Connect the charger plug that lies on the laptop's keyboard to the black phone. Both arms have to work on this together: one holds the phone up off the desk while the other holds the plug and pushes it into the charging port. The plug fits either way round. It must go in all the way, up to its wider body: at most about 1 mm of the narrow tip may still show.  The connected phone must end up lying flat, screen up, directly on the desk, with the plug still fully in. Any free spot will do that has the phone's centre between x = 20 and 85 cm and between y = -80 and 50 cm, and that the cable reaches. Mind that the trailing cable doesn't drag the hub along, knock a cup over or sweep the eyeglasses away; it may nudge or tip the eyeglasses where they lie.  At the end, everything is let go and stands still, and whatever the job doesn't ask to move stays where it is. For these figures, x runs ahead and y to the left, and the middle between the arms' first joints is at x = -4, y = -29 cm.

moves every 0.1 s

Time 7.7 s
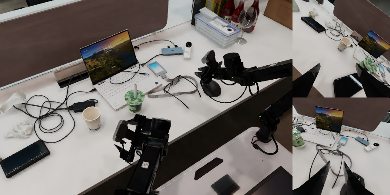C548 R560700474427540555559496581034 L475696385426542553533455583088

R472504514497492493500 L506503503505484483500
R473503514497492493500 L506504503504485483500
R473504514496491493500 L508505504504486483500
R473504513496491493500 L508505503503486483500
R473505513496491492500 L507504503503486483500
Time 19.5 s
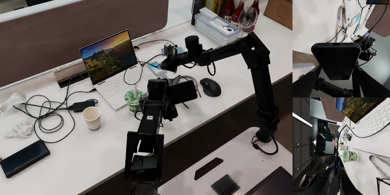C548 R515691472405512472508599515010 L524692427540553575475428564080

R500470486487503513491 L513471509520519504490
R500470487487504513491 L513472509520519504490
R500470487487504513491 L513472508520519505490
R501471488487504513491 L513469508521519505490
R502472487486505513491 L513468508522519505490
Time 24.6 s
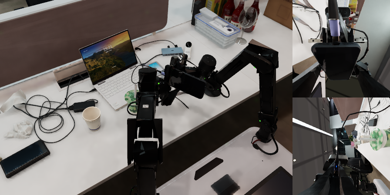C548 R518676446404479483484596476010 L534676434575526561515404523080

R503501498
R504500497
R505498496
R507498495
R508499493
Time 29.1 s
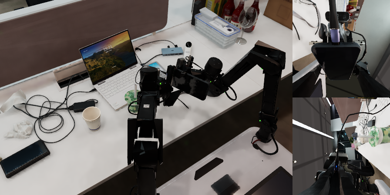C548 R523676443403479489482595476010 L537676433578526557515404523080

R502501493501496500491 L494501505500496501490
R502501493502496500491 L494501505500496501490
R502501493502496500491 L494501505500496501490
R502501492502496500491 L494501505500496501490
R502501492502496500491 L494501505500496501490
R502501493502496500491 L494501505500496501490
R502501493501496500491 L494501505500496501490
R502501492501496500491 L494501505500496501490
R502501492502496500491 L494501505500496501490
R502501493502496500491 L494501505500496501490
R502501493501496500491 L494501505500496501490
R502501492501496500491 L494501505500496501490
R502501493502496500491 L494501505500496501490
R502501493502496500491 L494501505500496501490
R502501493501496500491 L494501505500496501490
R502501492501496500491 L494501505500496501490
R502501492501496500491 L494501505500496501490
R502501493501496500491 L494501505500496501490
R502501493502496499491 L494502505500496501490
R502501493502496499491 L494501505500496501490
R502501493501497499491 L494501505500496501490
R502501493501498499491 L494501505500496501490
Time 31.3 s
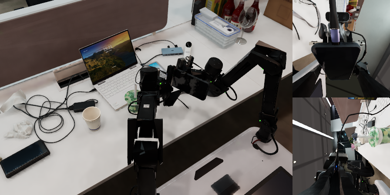C548 R523676444403480490482595476010 L537676433578526557515404523080

R502501493 L494501505500496501490
R502501493501497499491 L494501505500496501490
R502501493501497500491 L494501505500496501490
R502501493501496500491 L494501505500496501490
R502501493501496500491 L494502505500496501490
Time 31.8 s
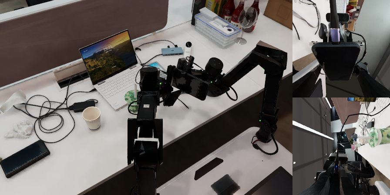C548 R523676444402480491482595476010 L537676433578526557515404523080

R501501493501496500491 L494501505500496501490
R501500493501496500491 L494501505500496501490
R502500493501496500491 L494501505500496501490
R502501493501496500491 L494501505500496501490
R501501493501496500491 L494501505500496501490
R501501493501496500491 L494501505500496501490
R502501493501496500491 L494501505500496501490
R502500493501496500491 L494501505500496501490
R502501493501496500491 L494501505500496501490
R501501493501496500491 L494501505500496501490
R501501493501496500491 L494501505500496501490
R502500493501496500491 L494501505500496501490
R502501493501496500491 L494502505500496501490
R501501493501496500491 L494501505500496501490
R501500493501496500491 L494501505500496501490
R502500493501496500491 L494501505500496501490
R502501493501496500491 L494501505500496501490
R501501493501496500491 L494501505500496501490
R502501493501497499491 L494501505500496501490
R502501494501499499491 L494501505500496501490
R502501494 L494501505500496501490
R501501493 L494501505500496501490
R501501493501496500491 L494502505500496501490
R501501493501496500491 L494501505500496501490
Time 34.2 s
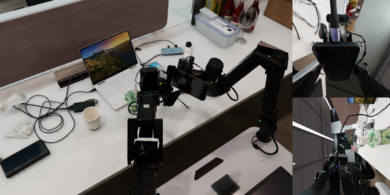C548 R524676444402480494482596476010 L537676433578526557515404523080

R501501493501496500491 L494501505500496501490
R501500493501496500491 L494501505500496501490
R501500493501496500491 L495501505500496501490
R501501493501496500491 L494501505500496501490
R501501493501496500491 L494501505500496501490
R501500493501496500491 L494501505500496501490
R501500493501496500491 L494501505500496501490
R501501493501496500491 L494501505500496501490
R501501493501496500491 L494501505500496501490
R501500493501496500491 L495501505500496501490
R501500493501496500491 L494501505500496501490
R501501493501496500491 L494501505500496501490
R501501493501496500491 L494501505500496501490
R501500493501496500491 L494501505500496501490
R501500493501496500491 L494501505500496501490
R501501493501496500491 L494501505500496501490
R501501493501496500491 L494501505500496501490
R501500493501496500491 L494501505500496501490
R501500493501496500491 L494501505500496501490
R501501493501497499491 L494501505500496501490
R502501493501499499491 L495501505500496501490
R501501493 L495501505500496501490
R501501493 L494501505500496501490
R501501492501496500491 L495501504501497501490
R501500492501496500491 L495501504501497501490
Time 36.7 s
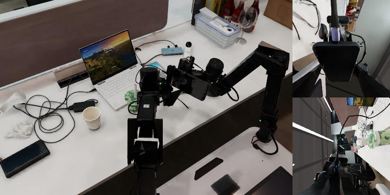C548 R524676444402481496482596476010 L537676433578526557515404523080

R501500492501496500491 L495501504500497501490
R501500491501496500491 L495501504500497501490
R501500492501496500491 L495501504500497501490
R501500492501496500491 L495501504501497501490
R501500491501495500491 L495501504501497501490
R501500492501495500491 L495501504501497501490
R501500491501496500491 L495501504501497501490
R501500491501495500491 L495501504501497501490
R501500492501495500491 L495501504501497501490
R501500491501495500491 L495501504501497501490
R501500491501495500491 L495501504501497501490
R501500491501495500491 L495501504500497501490
R501500491501495500491 L495501504501497501490
R501500491501495500491 L495501504501497501490
R501500491501495500491 L495501504500497501490
R502500490501495500491 L495501504500497501490
R503500490501494500491 L495501504501497501490
R503500489501493500491 L495501504500497501490
R503500488502492500491 L495501504501497501490
R503500487502491501491 L495501504501497501490
R502499486502490501491 L495501504501497501490
R502499486502490501491 L495501505500497501490
R502500486502490500491 L495501504500497501490
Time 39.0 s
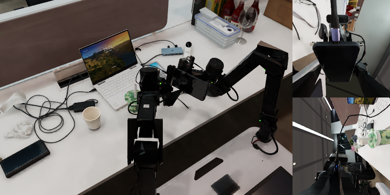C548 R524676444402480494482595476010 L537676433578525557515404523080

R502500487502490501491 L495502504500497501490
R502500487502490501491 L495501504500497501490
R501500490502492501491 L497501503
R502500490502493500491 L497501503
R502500490502493500491 L497501503
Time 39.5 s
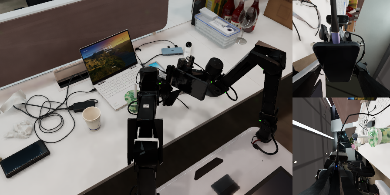C548 R524676444403479490482595476010 L536676433577526558515404523080

R502500490502493500491 L497501503
R502500489502493500491 L497501503
R502500489502493500491 L497501502
R502500490502494500491 L497501502
R502500489502494500491 L497501503
R502500490502494500491 L497501503
R502500490502494500491 L497501502
R502500490502494500491 L497501502
R502500490502494500491 L497501503
R502500490502494500491 L497501503
R502500490502494500491 L497501502
R502500490502494500491 L497501502
R502500490502494500491 L497501503
R500500492502494500491 L497501502
R498500494502495500491 L497501502
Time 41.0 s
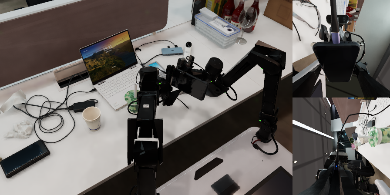C548 R524676444403479489482595476010 L536676433577526558515404523080

R497501496502495500491 L498501502
R496501498501496499491 L499501502
R495501499501497499491
R496501499
R496502501 L502502498
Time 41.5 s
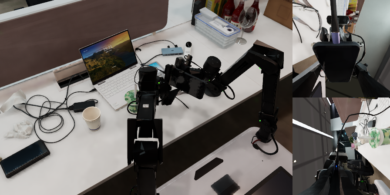C548 R522676445403479487483596476010 L534676434575526561515404523080

R496502502500499499491 L503501498
R497502501 L504501497
R498502501 L505501497
R498502501 L505500497
R499502501 L505500496
L505500496
L504499497
L504499497
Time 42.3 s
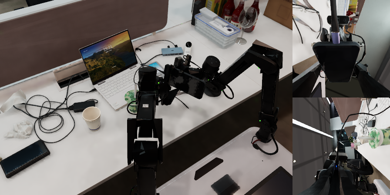C548 R521676445403480486483596476010 L534676435574527561515404523080

L504500497
L504500497
L503500497
L503499498
L503500498
L502500498
L502499498
L502500498
L502500498
L501499498
L501499499
L502499499
L502499499
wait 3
R499500500500500500525
R499500500500500500525
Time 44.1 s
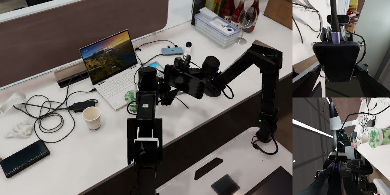C548 R521677445403480485484596476023 L534676434575526560515404523080

R500500500500501500519
R501499501 L497500502
R501498502 L496501502
R500498502 L496501502
R500498501 L497501502
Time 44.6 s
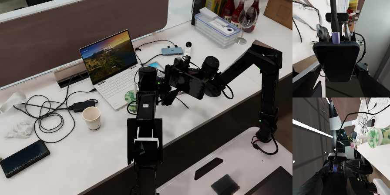C548 R521677445403480486484596476034 L534676434576526560515404523080

R504499502
R508501502501500499500
R516503502501499497500
R523504503502499495500
R530505507501501493500 L500502500499500501490
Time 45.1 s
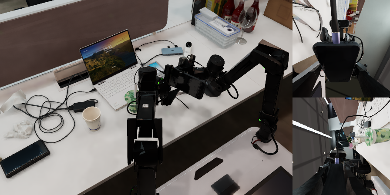C548 R528677446402485487488597477034 L534676434575527561515404524080

R534505509501503492500 L500505500498500503490
R523505507500502494500 L500505500498500502490
R522503509500503495500 L500508499496501505490
R527501515500506494500 L500512499493502507490
R527499516500507495500 L500514499492503507490
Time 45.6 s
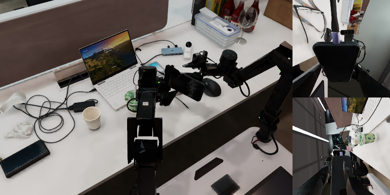C548 R541677452400493495494598479034 L533679435573535558522407528080

R527499517500508494500 L500517498491503508490
R529500518499509494500 L499519497490503510490
R529498520499510494500 L499519496490503510490
R529499520498510494500 L499523495488504512490
R530499521498511493500 L499525495486505513490
